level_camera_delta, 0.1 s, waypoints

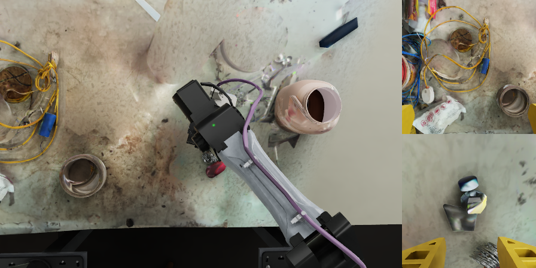R 84 819 10, 3 100 -5, 96 -4 -28, 39. L -342 552 -16, 2 88 48, 100 -1 -3, 93. Camera 860, 8 100 2, 100 -8 0

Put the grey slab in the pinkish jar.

R496520507504499503501 L500500500
